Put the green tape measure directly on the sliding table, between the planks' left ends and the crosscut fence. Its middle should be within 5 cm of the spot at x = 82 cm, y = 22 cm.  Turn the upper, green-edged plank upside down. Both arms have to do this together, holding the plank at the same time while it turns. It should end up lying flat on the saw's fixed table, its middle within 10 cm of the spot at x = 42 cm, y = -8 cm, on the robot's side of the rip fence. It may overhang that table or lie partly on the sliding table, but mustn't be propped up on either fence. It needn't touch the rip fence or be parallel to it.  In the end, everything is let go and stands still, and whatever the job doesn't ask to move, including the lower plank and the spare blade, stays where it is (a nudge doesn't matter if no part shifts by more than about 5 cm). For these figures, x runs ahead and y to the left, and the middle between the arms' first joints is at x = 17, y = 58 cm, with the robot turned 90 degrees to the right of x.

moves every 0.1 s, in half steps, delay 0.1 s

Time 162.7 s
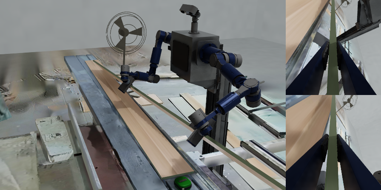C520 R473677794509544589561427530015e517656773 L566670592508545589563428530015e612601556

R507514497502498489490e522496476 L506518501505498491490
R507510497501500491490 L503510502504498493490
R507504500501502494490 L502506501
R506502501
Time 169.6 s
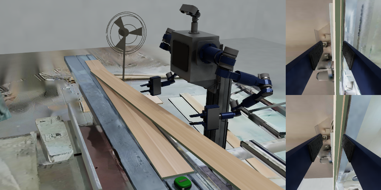C520 R494700838415503448504600499043e593641848 L569695677402504479504600497043e670636656

R505510491 L498514496
L498504499
L500500500
hold
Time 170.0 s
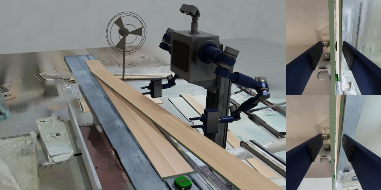C520 R494702836415502448503600499043e591644846 L569699676402501479502600496043e667640656

hold
R489500496 L487500494
R476500490 L474500489
R457500479 L456498480
R442500472 L440498471
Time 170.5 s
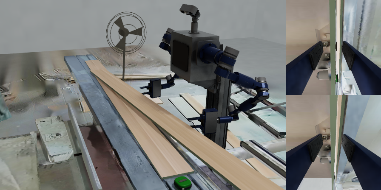C520 R491702834414501448502600499043e591645845 L565698674402501478502600497043e667641656

R447500475 L446498474
R459500480 L457498479
R473500486 L472498485
R484498492 L482500491e499498509
